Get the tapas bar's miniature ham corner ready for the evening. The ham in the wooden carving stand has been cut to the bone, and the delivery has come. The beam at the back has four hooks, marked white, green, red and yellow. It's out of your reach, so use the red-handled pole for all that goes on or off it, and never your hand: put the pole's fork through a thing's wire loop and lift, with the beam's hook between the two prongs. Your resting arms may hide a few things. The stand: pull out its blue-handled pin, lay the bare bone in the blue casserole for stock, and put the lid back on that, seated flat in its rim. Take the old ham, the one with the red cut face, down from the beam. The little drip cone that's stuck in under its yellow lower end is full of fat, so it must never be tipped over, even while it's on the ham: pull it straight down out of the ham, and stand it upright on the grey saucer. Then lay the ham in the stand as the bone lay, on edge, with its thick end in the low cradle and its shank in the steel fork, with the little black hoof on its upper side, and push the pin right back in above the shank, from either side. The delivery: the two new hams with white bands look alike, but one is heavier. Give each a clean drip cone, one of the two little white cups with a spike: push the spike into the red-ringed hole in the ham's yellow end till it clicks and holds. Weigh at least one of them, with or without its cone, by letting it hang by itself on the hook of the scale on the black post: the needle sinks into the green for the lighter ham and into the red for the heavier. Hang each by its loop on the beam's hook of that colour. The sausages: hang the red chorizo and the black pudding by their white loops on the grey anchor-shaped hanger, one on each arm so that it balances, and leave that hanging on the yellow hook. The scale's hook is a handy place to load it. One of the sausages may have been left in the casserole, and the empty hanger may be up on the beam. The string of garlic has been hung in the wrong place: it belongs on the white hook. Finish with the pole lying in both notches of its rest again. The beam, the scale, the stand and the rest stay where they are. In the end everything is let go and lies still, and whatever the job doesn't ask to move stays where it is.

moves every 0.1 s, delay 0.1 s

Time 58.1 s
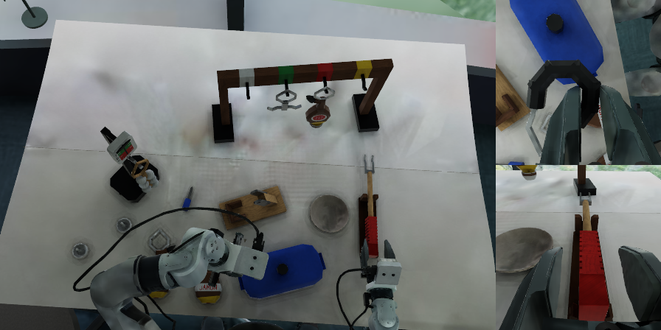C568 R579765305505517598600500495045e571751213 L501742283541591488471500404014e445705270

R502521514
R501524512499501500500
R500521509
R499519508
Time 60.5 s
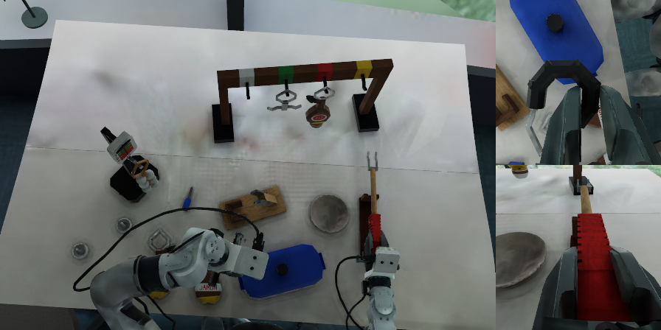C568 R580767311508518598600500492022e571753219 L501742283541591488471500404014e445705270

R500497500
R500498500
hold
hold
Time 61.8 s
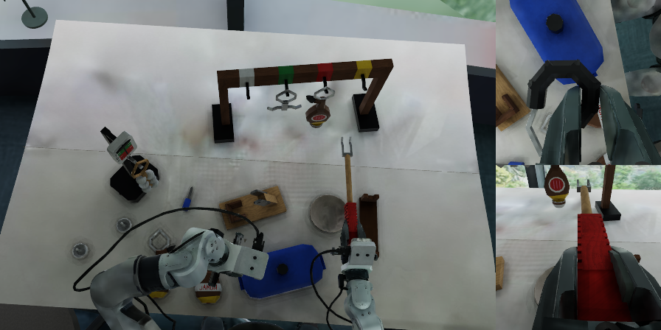C568 R560750314502515599600500498022e571753224 L501742283541591488471500404014e445705270

R446472498498494500490
R447473498497494499490
R452478499497495499490
R456482500496495498490
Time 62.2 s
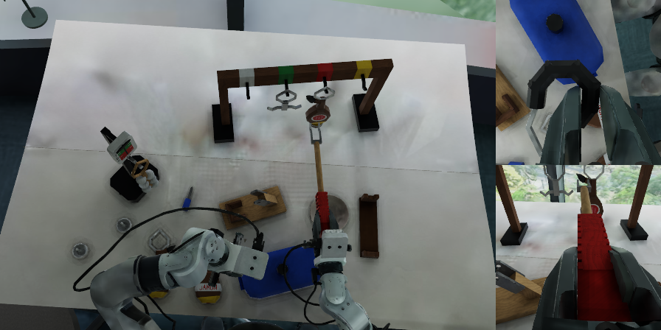C568 R541736315496513599600501504022e566754239 L501742283541591488471500404014e445705270

R471493506496497498490
R482500510497497497490e493493519
R492506513497500498490e501493511
R493504511
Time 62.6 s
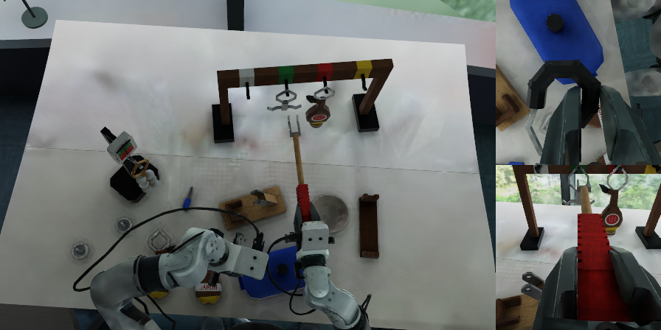C568 R533732318492515599600500508022e560753250 L501742283541591488471500404014e445705270

R493502509
R495502509
R495501510
R496500510
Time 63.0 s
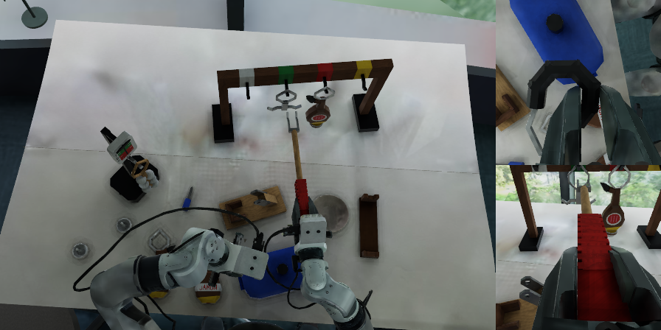C568 R532733321493516598600501507022e561751252 L501742283541591488471500404014e445705270

R496500510
R496500507
R497500504
R497500502
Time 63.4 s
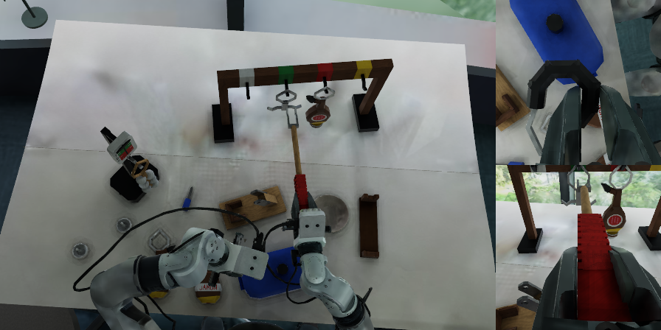C568 R532733323493516598600501507022e561751253 L501742283541591488471500404014e445705270

R497499502
R497499502
R497499501
R497500501
R498500500
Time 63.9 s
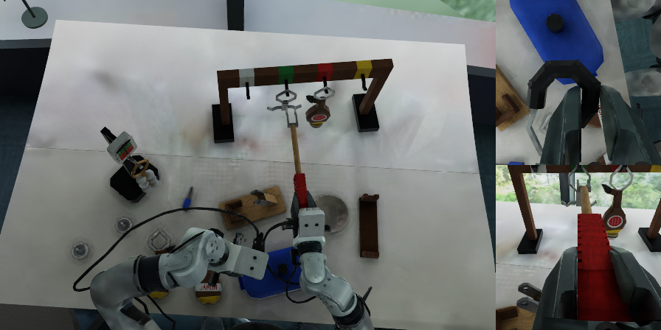C568 R531732324493516598600500507022e561751253 L501742283541591488471500404014e445705270

hold
hold
hold
hold
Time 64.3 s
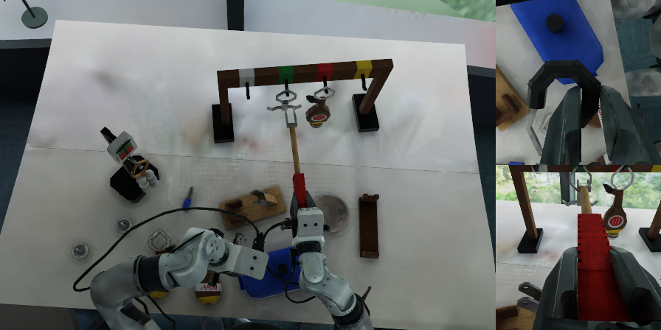C568 R531733324493516598600500508022e560750254 L501742283541591488471500404014e445705270

R499500506500499500490
R498500511
R499500514
R500501513
R500500512
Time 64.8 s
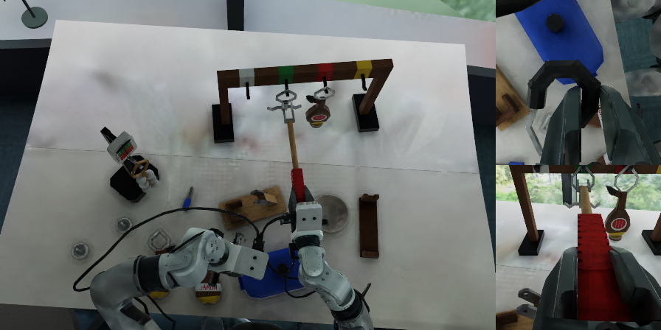C568 R530733327491516598600500509022e560749255 L501742283541591488471500404014e445705270

R500499512
R499497512
R500496511
R500496510
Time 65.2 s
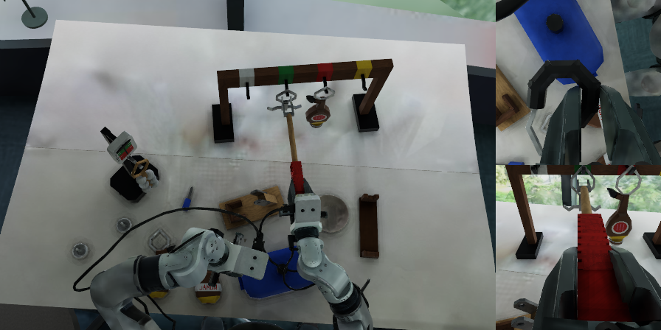C568 R530732331492517598600499509022e559748258 L501742283541591488471500404014e445705270

R500495510
R500494507
R500494504
R501493502
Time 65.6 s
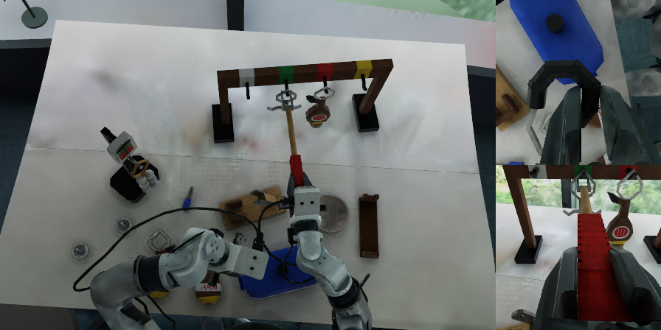C568 R529731334492517598600499509022e559746260 L501742283541591488471500404014e445705270

R502493501
R502493501
R501493500
R501492500
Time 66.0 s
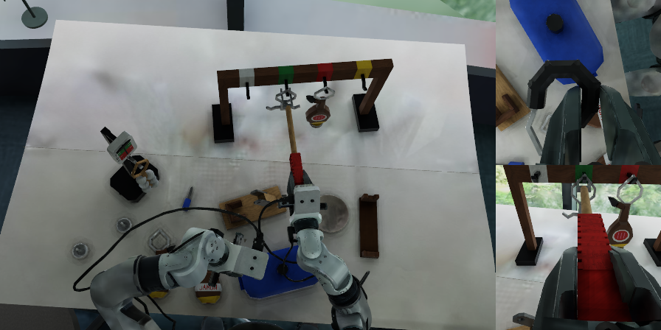C568 R529729334491516598600499509022e558745261 L501742283541591488471500404014e445705270

R501491500
R501489500
R501487500
R501490500
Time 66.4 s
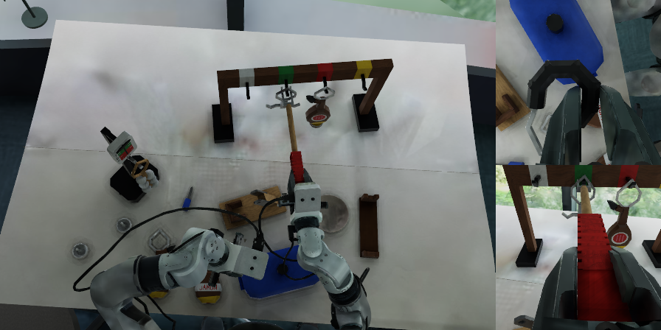C568 R529727334492517598600498509022e558744262 L501742283541591488471500404014e445705270

R501494500
R501496500
R501496500
R500497500
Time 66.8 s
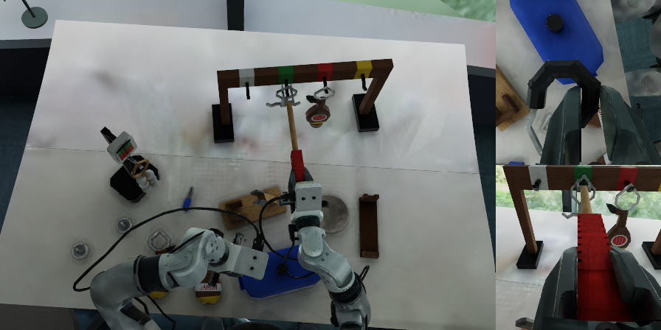C568 R530725334491517598600499509022e558743263 L501742283541591488471500404014e445705270

hold
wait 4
R501496495 L499500513505500499490
R502493491 L497501526510499498490
R502494488 L495502539515499496490
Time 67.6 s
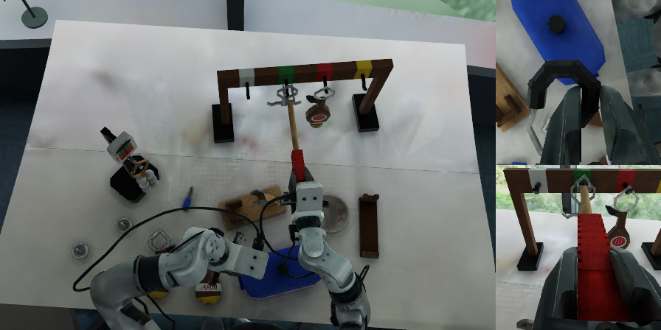C568 R530724334492516598600500508022e558743263 L501741284542590490471503404013e445706270

R502498486 L494502543517499496490
R501501487 L495501539516499497490
R502503483498499500490 L494498539517499497490
R503504478 L492496541517499497490
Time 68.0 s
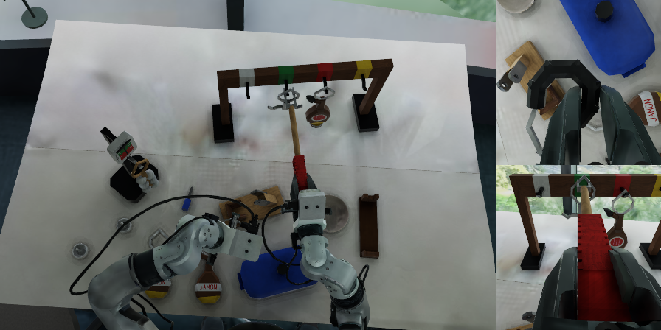C568 R530722329491515598600500509022e558744263 L501742298547588507472522406013e443708269

R503504479 L492496537516500497490
R508503478499493499490 L492493537517500497490
R513501476499488498490 L492491538518500497490
R512501479499488498490 L493491533516500497490
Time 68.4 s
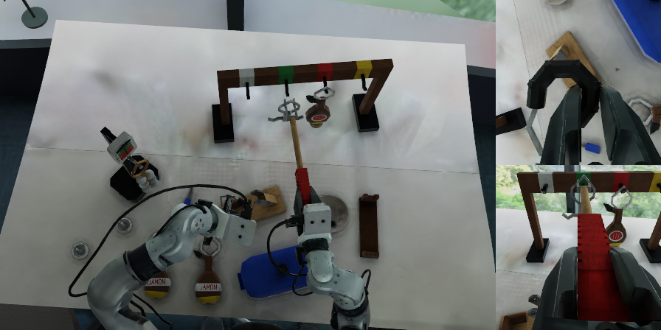C568 R533722321488515598599501512022e560745260 L499740311551583524474541412013e442710269

R510499479499484499490e537493479 L496486533517500498490
R513499477498482499490e542491472 L500481535519500497490
R513498481499486500490 L500482529516499498490
R510495480499484502490 L501478529517499498490
